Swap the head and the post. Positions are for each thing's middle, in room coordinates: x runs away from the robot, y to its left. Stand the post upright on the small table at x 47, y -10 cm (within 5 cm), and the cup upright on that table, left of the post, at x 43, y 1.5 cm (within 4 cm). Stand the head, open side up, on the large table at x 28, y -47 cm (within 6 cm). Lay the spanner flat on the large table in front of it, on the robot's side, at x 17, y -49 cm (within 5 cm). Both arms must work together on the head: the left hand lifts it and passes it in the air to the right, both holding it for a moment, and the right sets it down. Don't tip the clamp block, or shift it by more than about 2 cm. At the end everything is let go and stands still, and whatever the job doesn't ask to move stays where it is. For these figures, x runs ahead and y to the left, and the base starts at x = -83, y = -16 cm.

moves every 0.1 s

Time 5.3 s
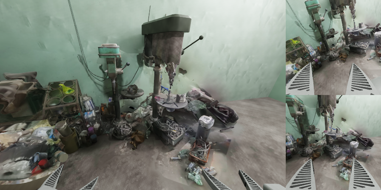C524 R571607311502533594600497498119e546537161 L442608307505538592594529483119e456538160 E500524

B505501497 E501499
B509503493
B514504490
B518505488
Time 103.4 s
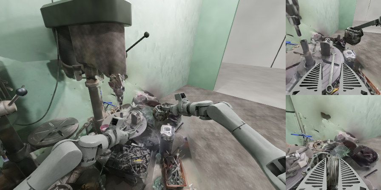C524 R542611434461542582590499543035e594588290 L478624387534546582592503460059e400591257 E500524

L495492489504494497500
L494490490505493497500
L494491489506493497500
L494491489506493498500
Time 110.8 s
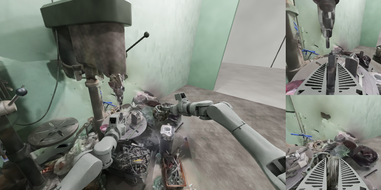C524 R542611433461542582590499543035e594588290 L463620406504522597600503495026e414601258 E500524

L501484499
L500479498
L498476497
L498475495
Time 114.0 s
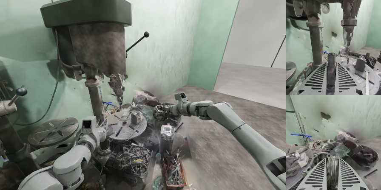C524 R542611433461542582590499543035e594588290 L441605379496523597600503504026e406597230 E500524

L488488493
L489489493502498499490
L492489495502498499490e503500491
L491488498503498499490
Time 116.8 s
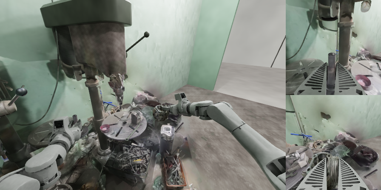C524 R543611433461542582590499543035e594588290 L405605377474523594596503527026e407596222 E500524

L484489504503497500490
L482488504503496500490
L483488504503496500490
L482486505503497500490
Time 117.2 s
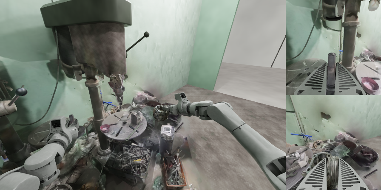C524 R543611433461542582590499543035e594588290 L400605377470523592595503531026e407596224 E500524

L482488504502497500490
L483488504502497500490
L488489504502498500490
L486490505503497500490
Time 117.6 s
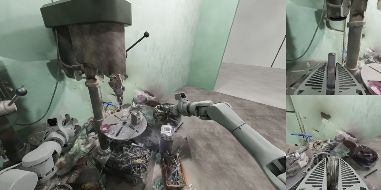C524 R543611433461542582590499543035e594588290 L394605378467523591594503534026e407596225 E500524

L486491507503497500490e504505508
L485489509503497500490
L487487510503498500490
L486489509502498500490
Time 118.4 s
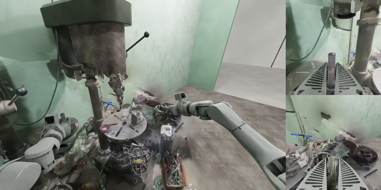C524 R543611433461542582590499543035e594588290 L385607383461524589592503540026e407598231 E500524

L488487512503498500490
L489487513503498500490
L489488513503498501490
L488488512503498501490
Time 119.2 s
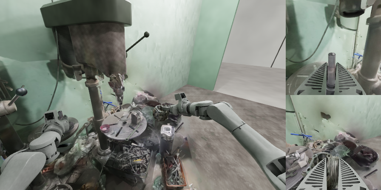C524 R543611433461542582590499543035e594588290 L376608390456524586589503545026e407598239 E500524

L487488512503497501490
L488485512503498500490
L486485512503498501490
L489486510503498501490
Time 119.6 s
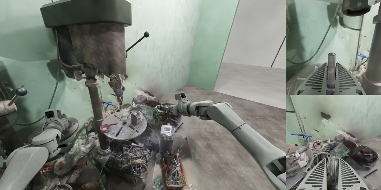C524 R543611433461542582590499543035e594588290 L372608394453524585588503548026e406598244 E500524

L490488510503498501490
L489488511503498500490
L487489512503498500490
L489488512503498501490
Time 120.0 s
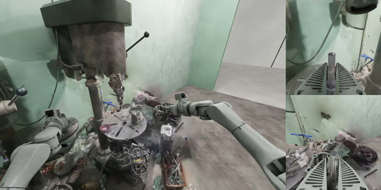C524 R543611433461542582590499543035e594588290 L368610397451524584586503550026e406598248 E500524

L491488512503499501490
L492489510503499501490
L493491509503499501490
L495492508503500501490
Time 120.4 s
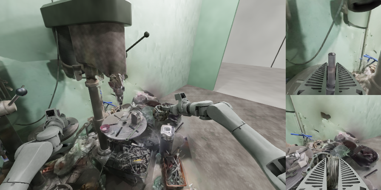C524 R543611433461542582590499543035e594588290 L365612399449524583586503551026e407598251 E500524

L496492507504500501490
L497492506503500501490e504502503
L499492505
L499493504
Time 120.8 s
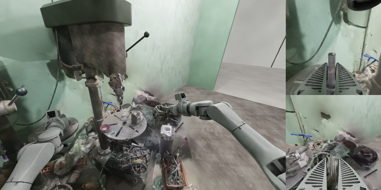C524 R543611433461542582590499543035e594588290 L365614401450524583586503551026e407598251 E500524

L497493503
L498491503503500500490
L500491503504500500490
L500491503503500500490
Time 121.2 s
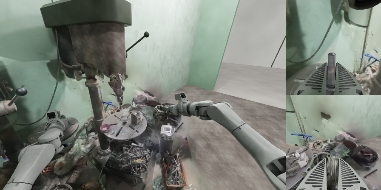C524 R543611433461542582590499543035e594588290 L364615401449523583586503552026e408599251 E500524

L500493503
L500494503
L501494503
L501496502
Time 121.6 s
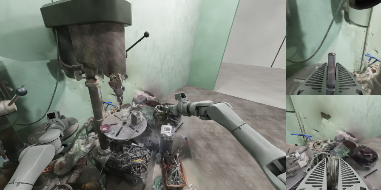C524 R543611433461542582590499543035e594588290 L364616401449523583585503552026e408599251 E500524

L501497502
L501499502
L502500502
L502500501
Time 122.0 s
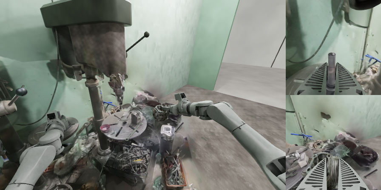C524 R543611433461542582590499543035e594588290 L364616401449522583585502552026e408599251 E500524

L502500501
L502500501
L502500501
L502500501
L502500501
L502499501
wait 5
L501500500500500500525
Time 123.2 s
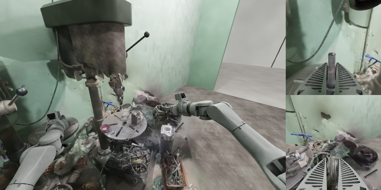C524 R543611433461542582590499543035e594588290 L364616401449521583585502552026e408599251 E500524

L501500500500500500525
L501500500500500500523
L500499500501500500505
hold
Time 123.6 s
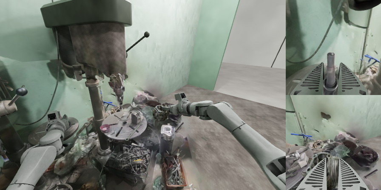C524 R543611433461542582590499543035e594588290 L364616402449521584586502552049e409599252 E500524

hold
L498500499
L502499494
L505498489
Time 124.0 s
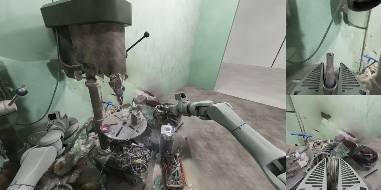C524 R543611433461542582590499543035e594588290 L366616401450520584586502551049e409599250 E500524

L505498485
L504498484
L505499485
L504499486
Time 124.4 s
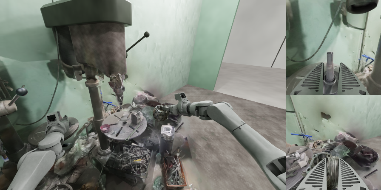C524 R543611433461542582590499543035e594588290 L369614396450520584586502551049e410600246 E500524

L504499487
L505499487
L506499486499500500500
L506499486
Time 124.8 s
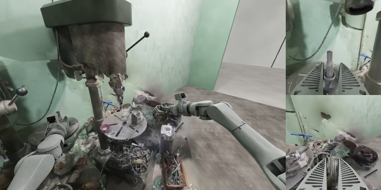C524 R543611433461542582590499543035e594588290 L372613392450520584586502550049e410601241 E500524

L506499486499501499500
L506500486
L508501488498501500540
L510502489498502500540
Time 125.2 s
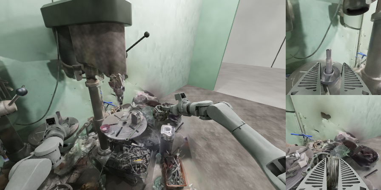C524 R543611433461542582590499543035e594588290 L376613387452522585587502548076e410601237 E500524

L510501490499502499528
L510500490499502499510
L511500490498503499505
L511501490498503500500
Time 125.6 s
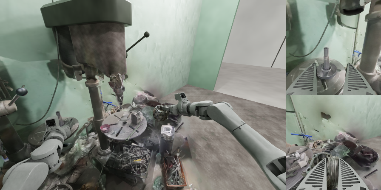C524 R543611433461542582590499543035e594588290 L380613384455523586589502546094e410600233 E500524

L511501491498502500500
L511501492498503499500
L511501492498503499500
L511501492499503500500
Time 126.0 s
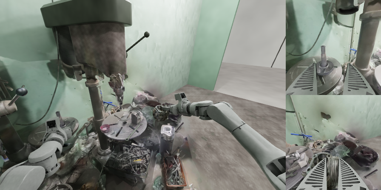C524 R543611433461542582590499543035e594588290 L385613381459526588591502541094e410600230 E500524

L513501492499504500500
L513501492498504499500
L512501493498503499500e502500492
L512501493498503500500e503500493
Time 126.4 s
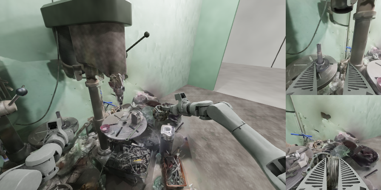C524 R543611433461542582590499543035e594588290 L390613379464528589593502537094e410599227 E500524

L509500493499503500500
L509500493499503500500
L511501493498503499500
L513501493498503499500
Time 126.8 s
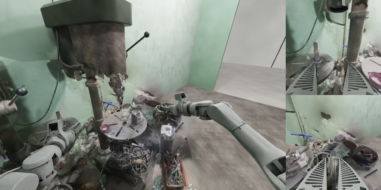C524 R543611433461542582590499543035e594588290 L395613376469530590595502532094e410598224 E500524

L513501493498503500500
L513502493498504500500
L514502494498504500500
L512501493498503500500
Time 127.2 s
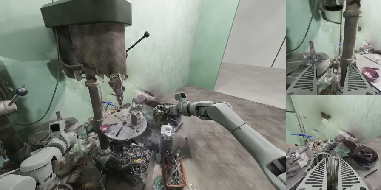C524 R543611433461542582590499543035e594588290 L401614374473532591596502528094e409597221 E500524

L509501495
L509501497499503499500
L512502499499504499500
L514502500498504500500
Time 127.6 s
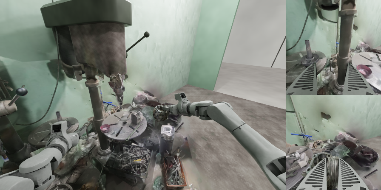C524 R543611433461542582590499543035e594588290 L405615374477534591597502523094e409597221 E500524

L515503500498503500500
L516501501499503500500
L514500501499503500500
L509500500
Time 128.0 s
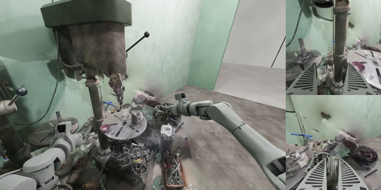C524 R543611433461542582590499543035e594588290 L410616374481535592598502519094e408597222 E500524

L509500503499503500500
L511501505499503500500
L513502506499503500500
L513503506499503500500
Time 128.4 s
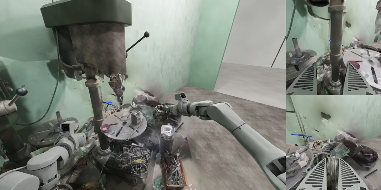C524 R543611433461542582590499543035e594588290 L415616375485537592599502515094e408597224 E500524

L512503507499503500500
L513503507499503500500
L510502505
L509501505499503500500
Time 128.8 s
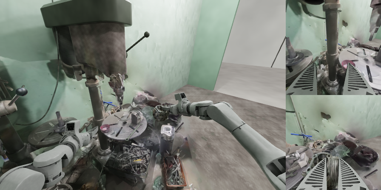C524 R543611433461542582590499543035e594588290 L420618378489538592599502512094e408598227 E500524

L510502506499503500500
L512503507499503500500e502503510
L513503506498503500500
L511502506499503500500
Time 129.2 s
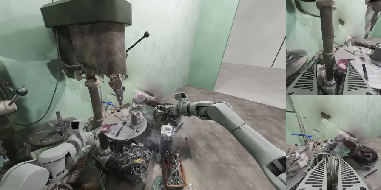C524 R543611433461542582590499543035e594588290 L424619380493539592600502507094e408598230 E500524

L511501506
L509501506499502500500
L503498504
L503500503
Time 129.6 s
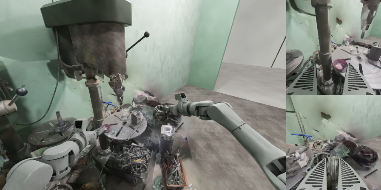C524 R543611433461542582590499543035e594588290 L428619382495540591600502504094e408599233 E500524

L505502504500501500500
L505502504499501500500
L504499504500501500500
L505500503500502500500
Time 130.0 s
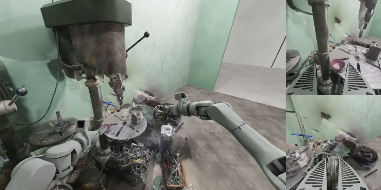C524 R543611433461542582590499543035e594588290 L430620383497541591600502503094e408599234 E500524

L504500503
L504499504
L504499504500501500500
L502499503
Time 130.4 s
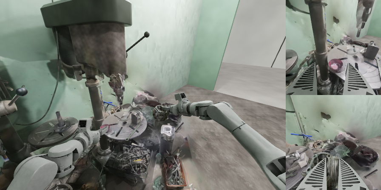C524 R543611433461542582590499543035e594588290 L432621384499541591600501501094e408599236 E500524

L502499503
L503500502499501500500
L502500503
L503500503
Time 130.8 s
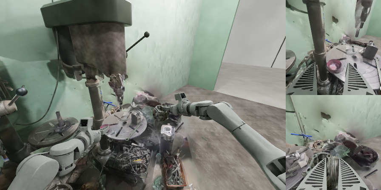C524 R543611433461542582590499543035e594588290 L433621385500542591600501500094e408599237 E500524

L504501502500501500500
L502501502
L503500502499501501500
L502499502
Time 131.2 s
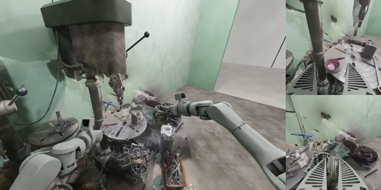C524 R543611433461542582590499543035e594588290 L435622386501542591600501498094e408599238 E500524

hold
hold
L498500500
L498500500
hold
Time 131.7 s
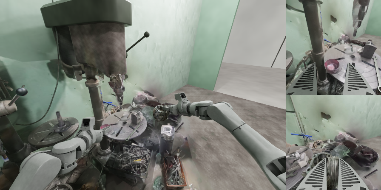C524 R543611433461542582590499543035e594588290 L435621386501543590600502498094e408599239 E500524

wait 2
L500503505
L500507509
L500507512
L500504510
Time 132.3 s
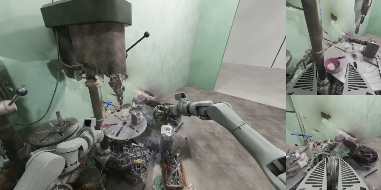C524 R543611433461542582590499543035e594588290 L435625389500543590600502499094e408599241 E500524

L501504510
L501505511
L501505511
L501504510502501499500
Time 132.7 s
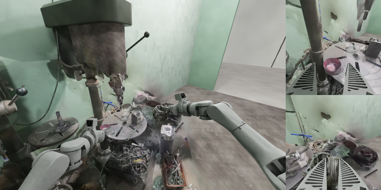C524 R543611433461542582590499543035e594588290 L435628392500543590600502499094e408599244 E500524

L501503509
L500503508
L501502508
L501502507
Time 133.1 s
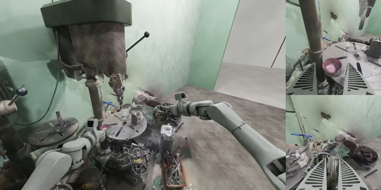C524 R543611433461542582590499543035e594588290 L435631395501543590600501498094e408599246 E500524

L502501507
L502500505
L501499505
L501500505
